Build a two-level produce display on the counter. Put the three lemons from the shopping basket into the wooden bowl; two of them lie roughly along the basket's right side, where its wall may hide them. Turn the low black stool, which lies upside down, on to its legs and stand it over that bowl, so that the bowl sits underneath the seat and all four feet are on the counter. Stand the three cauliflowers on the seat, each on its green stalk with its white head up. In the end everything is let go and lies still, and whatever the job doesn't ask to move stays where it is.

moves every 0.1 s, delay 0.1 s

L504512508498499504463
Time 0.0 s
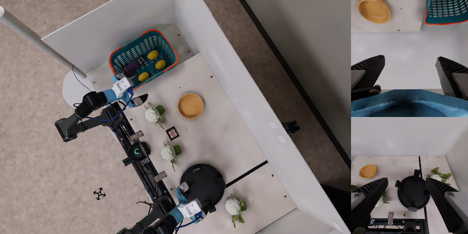C583 R534778200565563542554501416096 L465771325567562541452495587097

L509524516495498509463
L513531520493498511477
L513536522491499511495
L510536523491499510500
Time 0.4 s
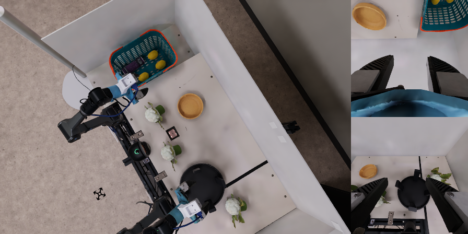C583 R534778200565563542554501416096 L467780331558572539449495586061

L509536524491499510500
L508526517493500506500
L505526518493499505500
L503530521492499506500
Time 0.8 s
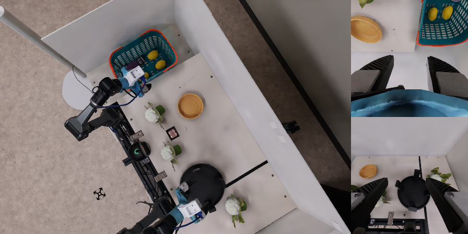C583 R534778200565563542554501416096 L469791338549581532448498585061

L502533524491499506500
L502526519493500504500
L500527518493500504500
L498529520492500504500
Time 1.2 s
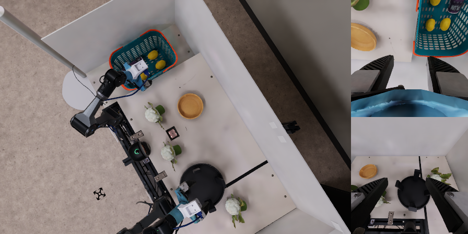C583 R534778200565563542554501416096 L468800346543587526447501585061

L496534524491500505500
L497527518493500504500
L496527517493501503500
L493529519493501503500
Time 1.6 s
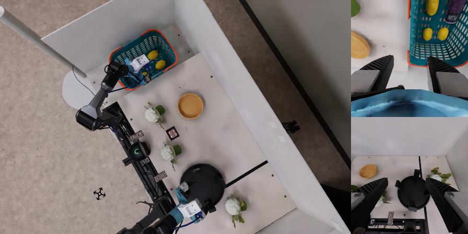C583 R534778200565563542554501416096 L466810352537591518446505584061

L492534522492501504500
L494526517494501503500
L494527516493500502500
L492529517493500502500
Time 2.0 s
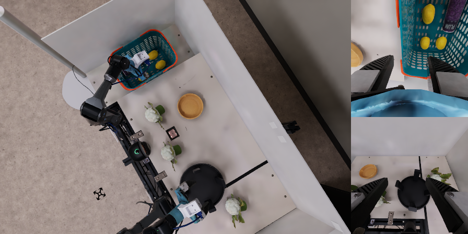C583 R534778200565563542554501416096 L462820358532594510447510584061

L490533520492500502500
L493524516494501501500
L494525515494501501500
L493528516494501501500
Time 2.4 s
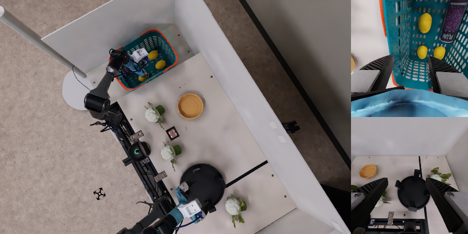C583 R534778200565563542554501416096 L458830363529596501447515583061

L491535517493500501500
L493527514495500500500
L495528512495500500500
L495531511494501500500
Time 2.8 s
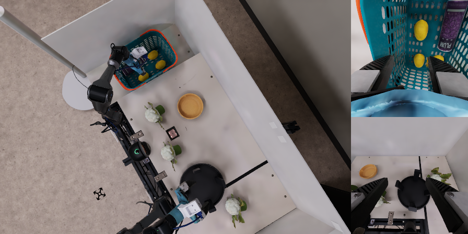C583 R534778200565563542554501416096 L455841368527596494447520582061

L494537511492501500500
L495528508494500500500
L496529506495500500500
L498533505495501500500
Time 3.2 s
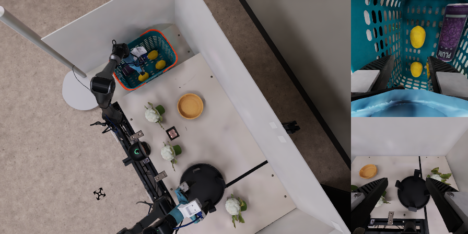C583 R534778200565563542554501416096 L452852370525596486447526581061

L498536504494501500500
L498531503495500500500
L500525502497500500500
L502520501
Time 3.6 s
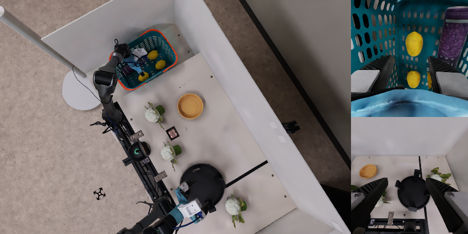C583 R534778200565563542554501416096 L451863371524595480447530580061

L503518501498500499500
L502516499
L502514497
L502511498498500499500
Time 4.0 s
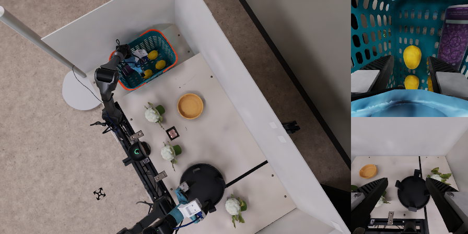C583 R534778200565563542554501416096 L451868371524595479448531580061

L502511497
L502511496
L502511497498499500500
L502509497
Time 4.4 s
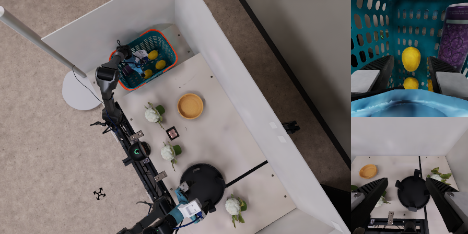C583 R534778200565563542554501416096 L451871371524595478448531580061

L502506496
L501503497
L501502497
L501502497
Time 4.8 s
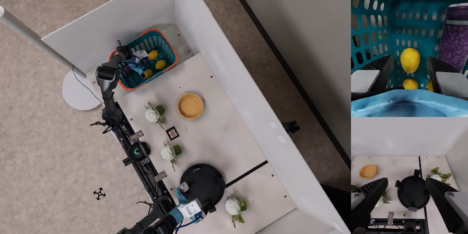C583 R534778200565563542554501416096 L451872371524595478448532579061

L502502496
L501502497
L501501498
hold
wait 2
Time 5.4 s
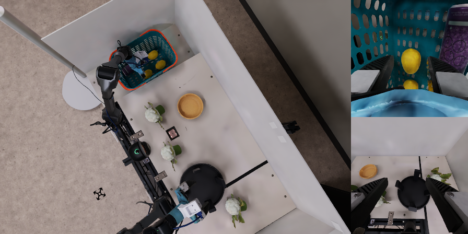C583 R534778200565563542554501416096 L451873370524594477447532579061

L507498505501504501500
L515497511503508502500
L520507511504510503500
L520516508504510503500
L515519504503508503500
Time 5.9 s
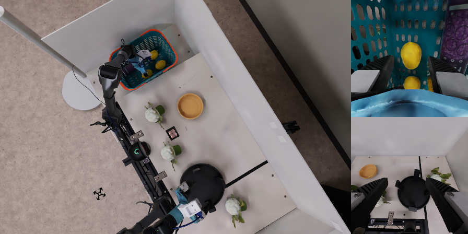C583 R534778200565563542554501416096 L457875372521595478453530583061

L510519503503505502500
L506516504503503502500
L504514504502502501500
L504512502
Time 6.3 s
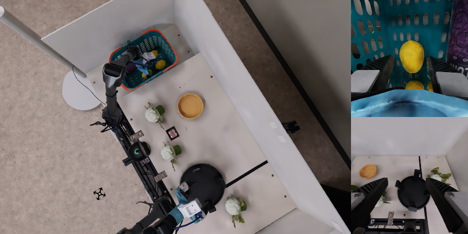C583 R534778200565563542554501416096 L459881372519596478455529585061

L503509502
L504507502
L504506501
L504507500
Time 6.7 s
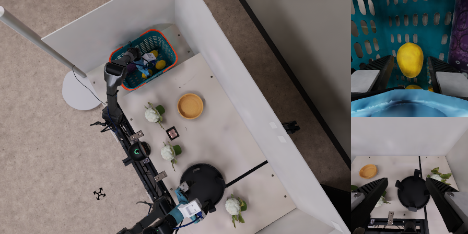C583 R534778200565563542554501416096 L459884372518596478454528584060

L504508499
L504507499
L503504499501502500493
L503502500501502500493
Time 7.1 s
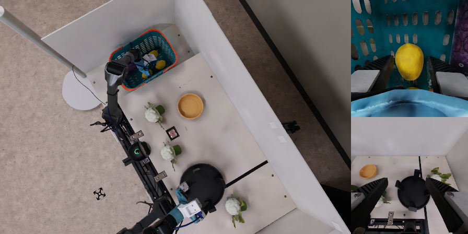C583 R534778200565563542554501416096 L460886372518596478454528584058

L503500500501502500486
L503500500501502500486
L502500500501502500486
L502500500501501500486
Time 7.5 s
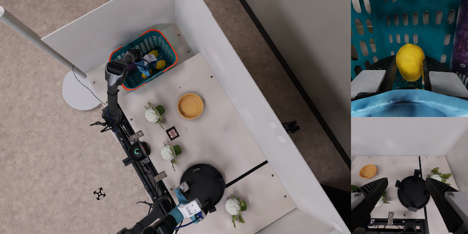C583 R534778200565563542554501416096 L460887372518596478455528585042

L502500500501501500486
L501500500501501500486
L501499500501501500493
L500499500500500500493
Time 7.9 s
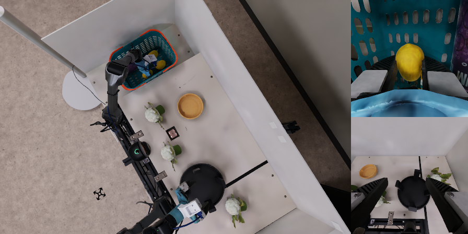C583 R534778200565563542554501416096 L460887372518596479455527585041

L500499500500500500493
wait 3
L498485504
L496471507
L497452513502498499490
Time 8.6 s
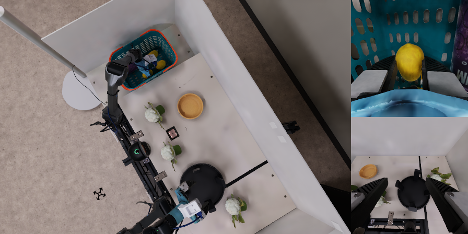C583 R534778200565563542554501416096 L461884372518596478456527586041

L499440519504497498490
L506434521506494497490
L511434521507492497490
L517435516507490496490
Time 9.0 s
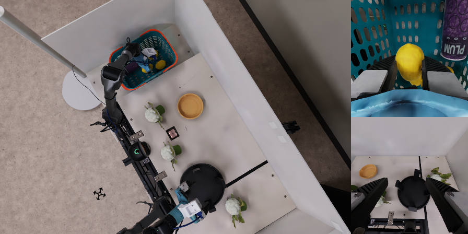C583 R534778200565563542554501416096 L463863378522596485453524585041

L522435513507490495490
L528436505507491494490
L532437501506491493490
L538441492505491492490
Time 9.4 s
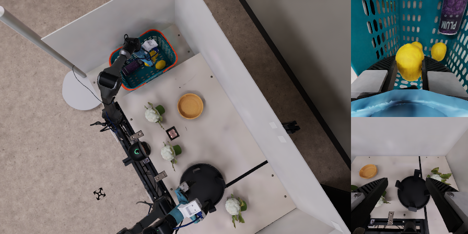C583 R534778200565563542554501416096 L471843381528596496446519582041

L542444486503492491490
L541457481501493492490
L539467479499494493490
L536475479498495494490
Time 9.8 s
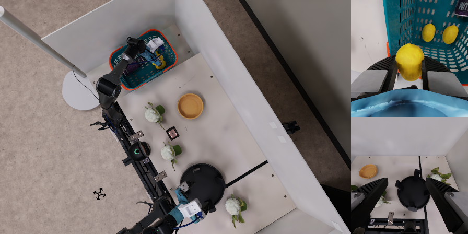C583 R534778200565563542554501416096 L484829375535594501443521579041

L525482486499496496490
L524486484498497496490
L527487480498497496490
L533487476497497496490
